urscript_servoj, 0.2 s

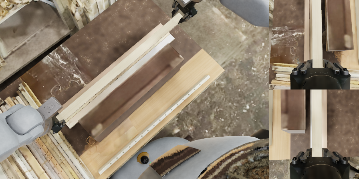R joints -34 40 -13 76 -25 0 -73, 488 -370 230, 11 15 -98, 98 16 13, 31. L joints -34 -51 124 -105 -68 21 2, 393 188 230, 15 -19 -97, -98 -16 -12, 31. Camera 113 60 1246, 22 -14 -97, -54 -84 0
servoj([-0.5883, 0.6896, -0.2191, 1.3344, -0.4325, -0.0085, -1.2751]) # right
rq_move(178) # right
servoj([-0.5876, -0.8936, 2.1599, -1.8391, -1.1808, 0.3724, 0.0318]) # left
rq_move(178) # left

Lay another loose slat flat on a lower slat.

servoj([-0.5336, 0.7652, -0.2459, 1.2071, -0.4625, 0.0399, -1.2404]) # right
rq_move(255) # right
servoj([-0.5313, -0.9363, 2.1405, -1.7307, -1.1727, 0.3403, 0.0495]) # left
rq_move(255) # left
